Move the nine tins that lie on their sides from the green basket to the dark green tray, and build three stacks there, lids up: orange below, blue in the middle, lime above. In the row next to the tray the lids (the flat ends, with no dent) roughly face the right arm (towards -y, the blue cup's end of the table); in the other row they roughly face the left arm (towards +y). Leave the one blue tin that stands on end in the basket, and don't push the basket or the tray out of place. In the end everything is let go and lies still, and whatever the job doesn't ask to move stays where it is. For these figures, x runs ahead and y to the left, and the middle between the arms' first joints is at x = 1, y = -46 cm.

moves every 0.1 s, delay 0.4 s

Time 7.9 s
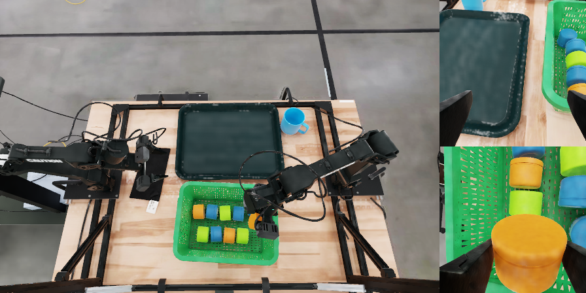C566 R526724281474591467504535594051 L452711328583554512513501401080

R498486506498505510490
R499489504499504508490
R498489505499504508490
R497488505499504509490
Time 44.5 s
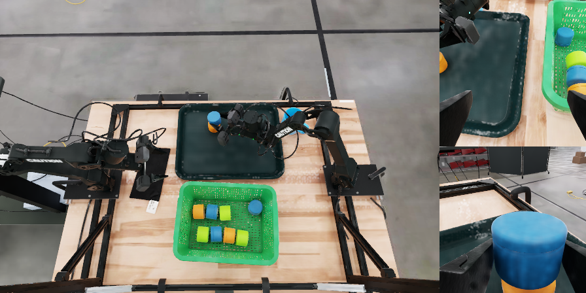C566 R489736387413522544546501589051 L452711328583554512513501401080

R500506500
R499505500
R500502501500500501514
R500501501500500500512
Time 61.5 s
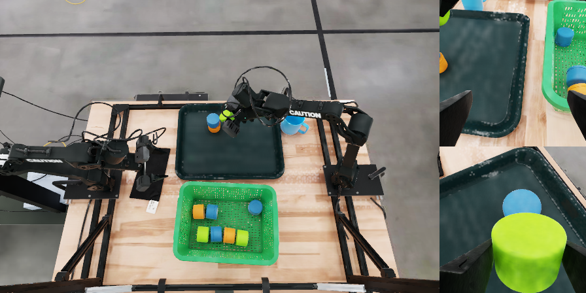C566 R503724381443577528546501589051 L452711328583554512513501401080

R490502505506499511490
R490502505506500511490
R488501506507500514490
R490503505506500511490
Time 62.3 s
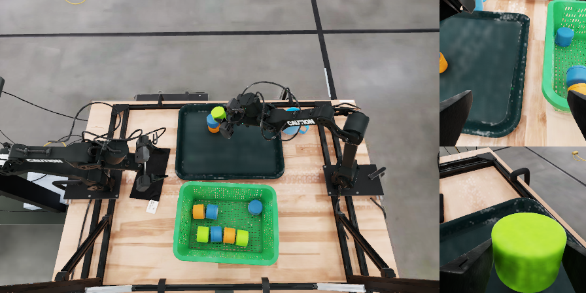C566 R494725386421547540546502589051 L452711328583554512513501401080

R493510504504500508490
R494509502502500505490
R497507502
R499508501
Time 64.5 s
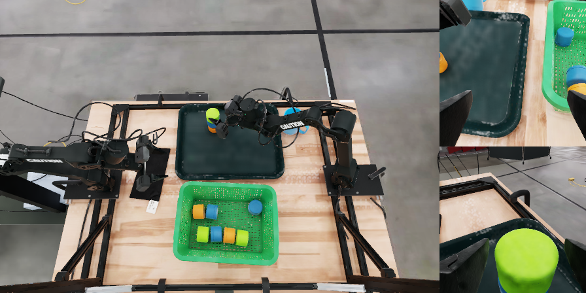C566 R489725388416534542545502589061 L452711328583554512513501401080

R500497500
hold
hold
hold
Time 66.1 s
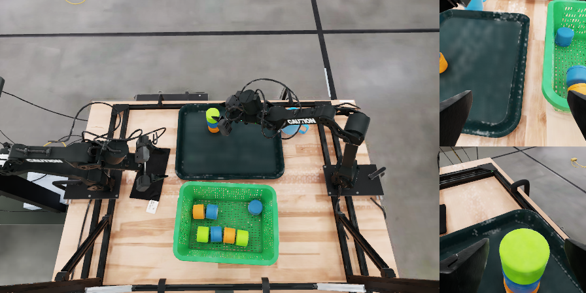C566 R493719386421546539545502589061 L452711328583554512513501401080

R552489458497496492500
R555495458497496492500
R556501461497496492500
R555506463497496493500
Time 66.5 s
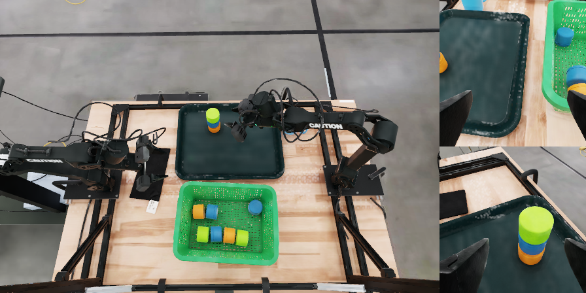C566 R504712375422552535542502591061 L452711328583554512513501401080

R552508468497496493500
R546511472497496494500
R538512478498497495500
R528510483499498496500
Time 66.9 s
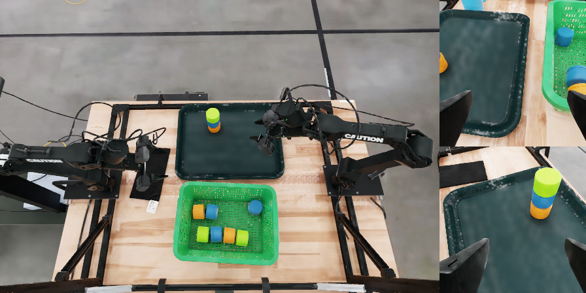C566 R528708357427563527536502593061 L452711328583554512513501401080

R517507491499499497500
R507502497
R502501500
hold
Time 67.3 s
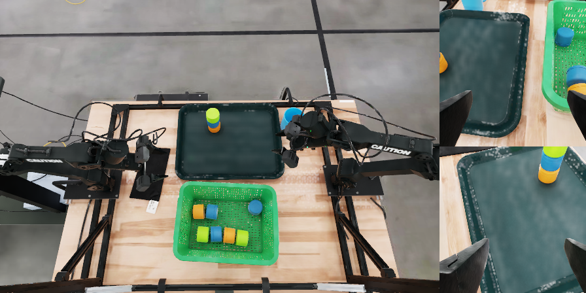C566 R546712347431569522532502595061 L452711328583554512513501401080

hold
hold
hold
hold
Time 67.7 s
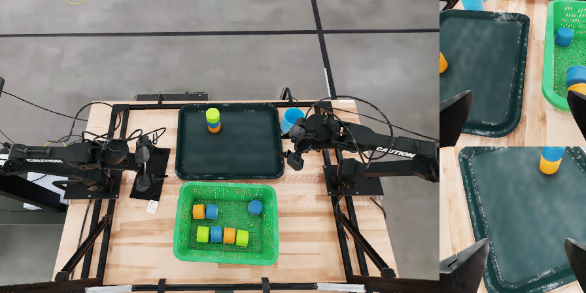C566 R549713346432570521532502595061 L452711328583554512513501401080

L501498499502501501500
L502497498503503502500
L504496498505505502500
L505496497507507503500
L506494494509509504500
L508492494510510505500
L510491494511511505500
L510490493512513505500
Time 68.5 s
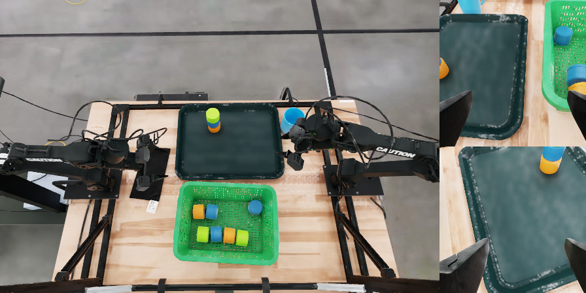C566 R549713345432570521532502595061 L453710327583555511508507401080

L512489491513515505500
L513491491514516506500
L514491490515517506500
L516492489515518506500
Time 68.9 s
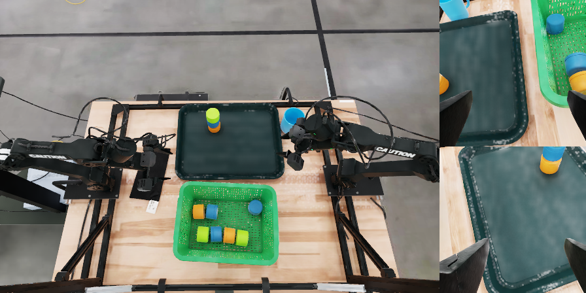C566 R549713345432570521531502595061 L456708325579561507492521403080

L518491488516520506500
L518492488516521506500
L519493486517522506500
L520495486517523506500
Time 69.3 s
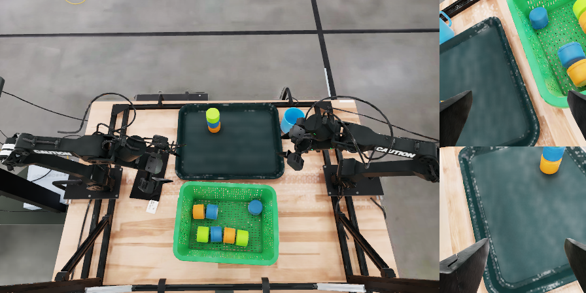C566 R549713345432570521531502595061 L462705321575567501468537413080

L521496486517524505500
L522497485516525505500
L522500483515526505500
L522500483515526504500
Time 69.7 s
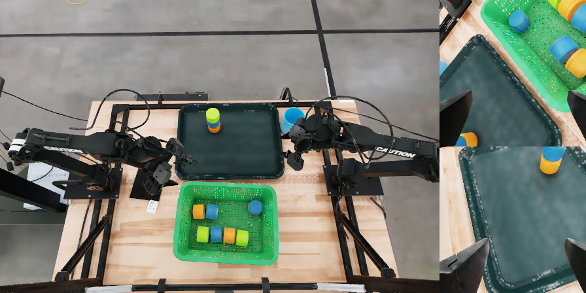C566 R549713345432570521531502595061 L469702316568573495441550436080

L521502482515527504500
L521503481515527503500
L521506482513527503500
L521508481512527503500
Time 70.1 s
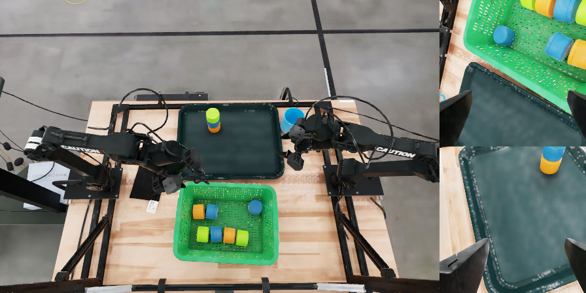C566 R549713345432570521531502595061 L478702310559580489421555473080

L520509481512527503500
L518510482511526502500
L517511482510526501500
L516512482509526501500
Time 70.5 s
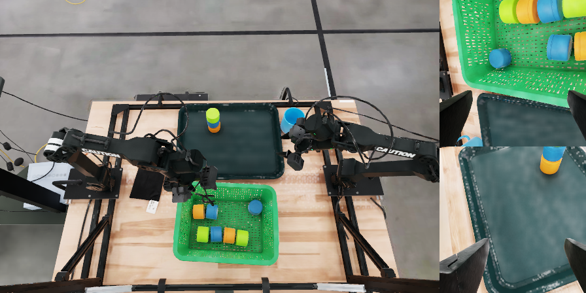C566 R549713345432570521531502595061 L486704303550585483416552514080

L515513482509525501500
L513514483508524501500
L512514483507523501500
L510514484506522501500
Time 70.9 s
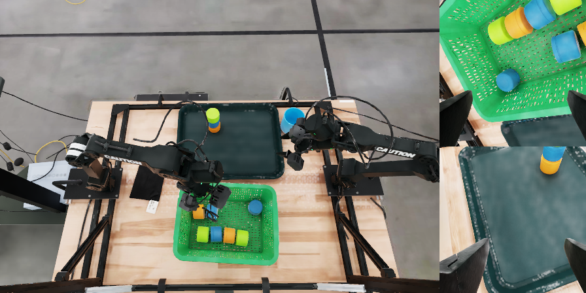C566 R549713345432570521531502595061 L493708296540589479426545551080

L509514485505520500500
L508512487504519500500
L507512488504517500500
L505511489503515500500
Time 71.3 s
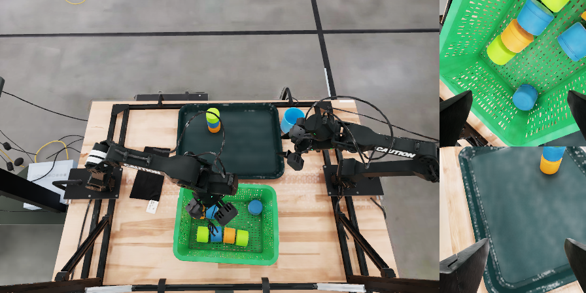C566 R549713345432570521531502595061 L498713290531592477444538574080

L504511491502513500500
L504509492502511500500
L503507493502508500500
L502504495501506500500
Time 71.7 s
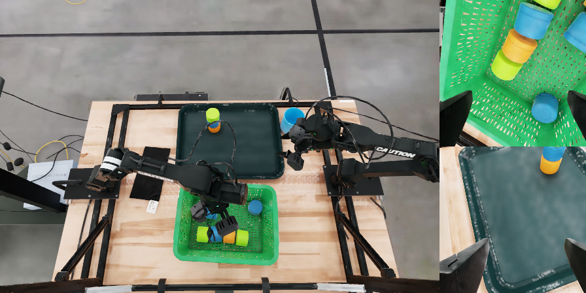C566 R549713345432570521531502595061 L501719285523594474468532589080

L501502498500503500500
hold
hold
hold
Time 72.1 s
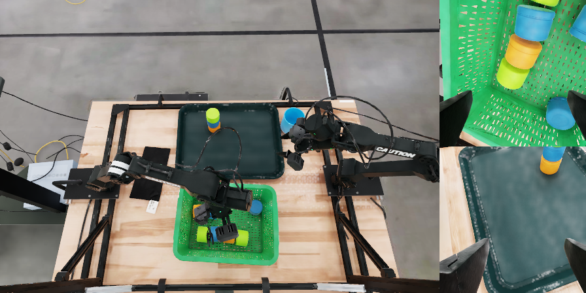C566 R549713345432570521531502595061 L503723282519594473481530593080

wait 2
L502511497501506500500
L507532493504517500500
L510551490505525500500
L508545492504522500500
L503522496502511500500
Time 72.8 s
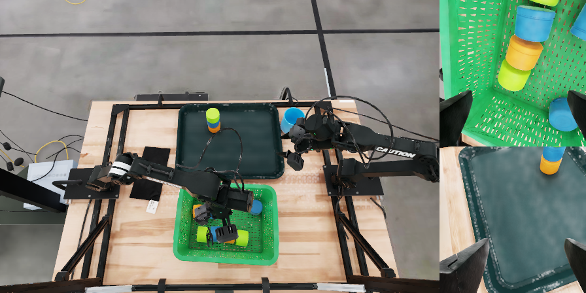C566 R549713345432570521531502595061 L503723281519594473483530594080

L501503499
hold
hold
hold
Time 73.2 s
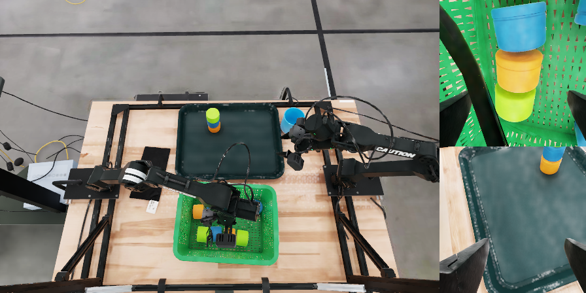C566 R549713345432570521531502595061 L505739279510596473509526596080

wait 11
L500506499500500500482
L499512497500500500482
L498515496500500500488
L499515495
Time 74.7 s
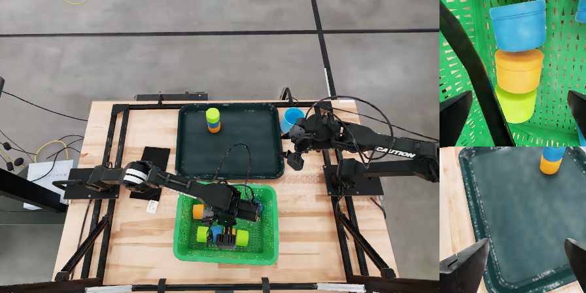C566 R549713345432570521531502595061 L505740278510596473511526596080

L499514496
L499510498
L499511498
L500512496
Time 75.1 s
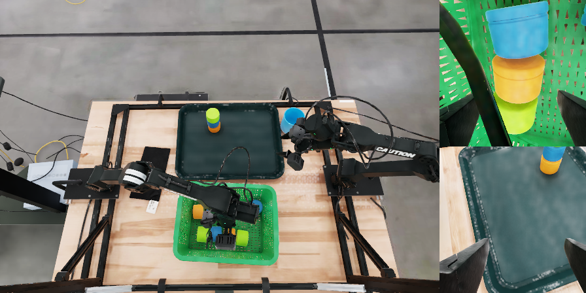C566 R549713345432570521531502595061 L505744277510596473510526596063

L499513496
L499510497
L500509498
L500508500
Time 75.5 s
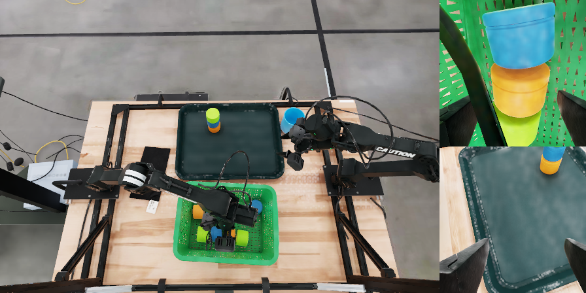C566 R549713345432570521531502595061 L505748276510596473510526596063

L499506498
L500502499500500500475
L500502500500500500475
L500500500500500500484
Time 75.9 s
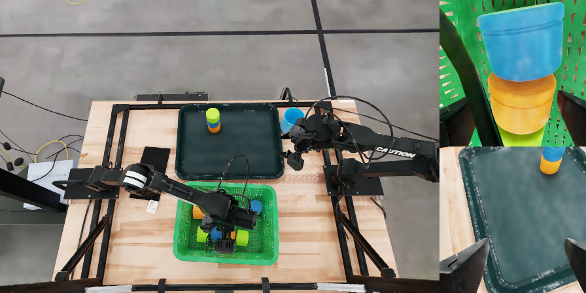C566 R549713345432570521531502595061 L504752275510596473511526596063

L500501500500500500488
L500501500500500500488
L500501500500500500488
L500495501
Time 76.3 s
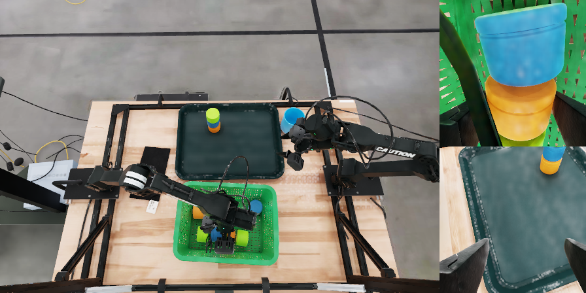C566 R549713345432570521531502595061 L504753275510596473511526596051

L500490503
L501485504
L502483504
L501484505
L501483504
L502484504
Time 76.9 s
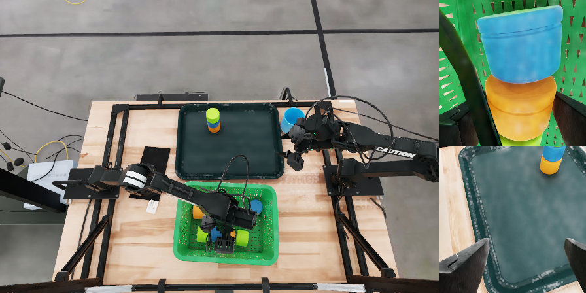C566 R549713345432570521531502595061 L504751275510596474510525596051

L502483504
L501484503
L501485503
L501485504497493500490
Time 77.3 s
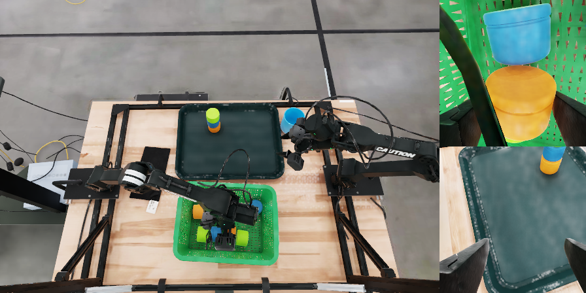C566 R549713345432570521531502595061 L505745277510596474510525596051

L501483504495485500490
L501490502496488501490
L501490502497487501490
L501487502496485500490
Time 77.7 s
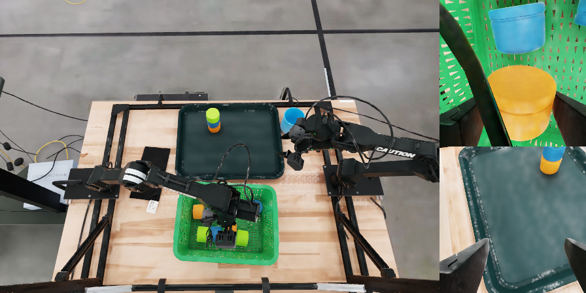C566 R549713345432570521531502595061 L505740278510596474510525596051

L500490502496488500490
L501489502496488500490
L500488504496484501490
L500490503497488501490
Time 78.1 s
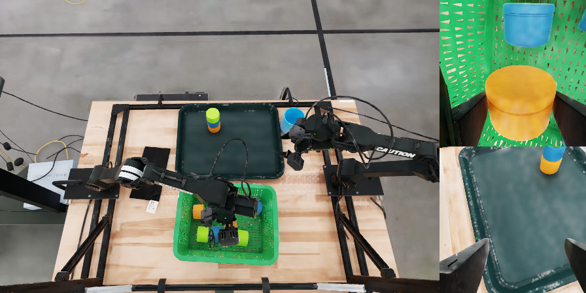C566 R549713345432570521531502595061 L505735280514595471490530595051

L500490503496488501490
L501486504495485501490
L501490503497488500490
L500490503497488500490
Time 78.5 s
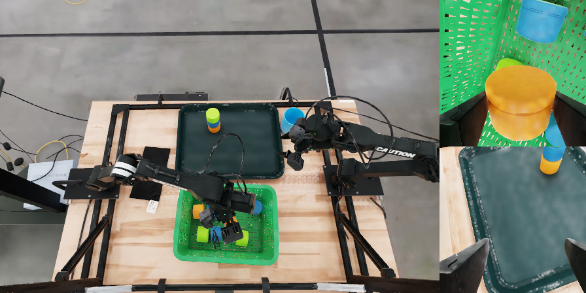C566 R549713345432570521531502595061 L505731281520593470472534590051

L499488504496484501490
L500490503496487501490
L500491504496488501490
L500489505496485501490
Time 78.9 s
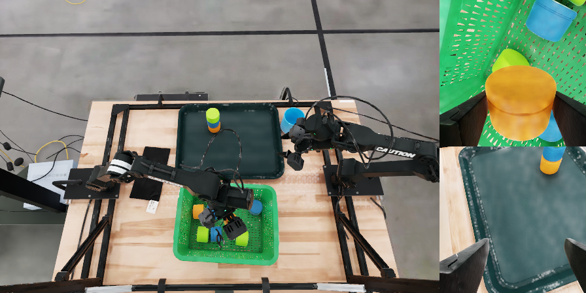C566 R549713345432570521531502595061 L506728282524592470457537582051

L500490504497488500490
L500489504497487500490
L499489505496484501490
L500490503496488501490
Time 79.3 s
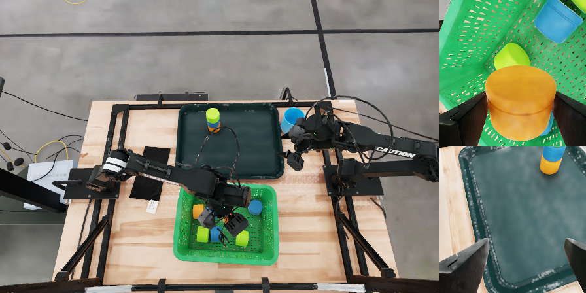C566 R549713345432570521531502595061 L505725283527592471444540573051

L500490503496488501490
L500487504495485501490
L500490503497488500490
L499490504497488500490
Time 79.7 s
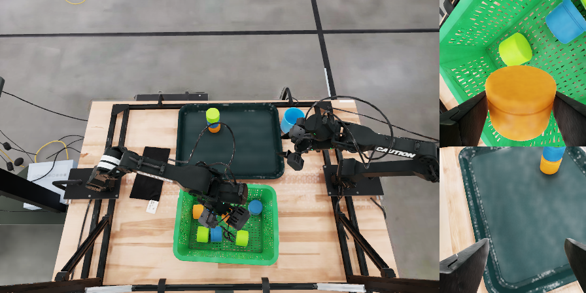C566 R549713345432570521531502595061 L505720285533591474428542555051

L499488506496484501490
L499490504496488501490
L500490503496488500490
L499488506496484501490
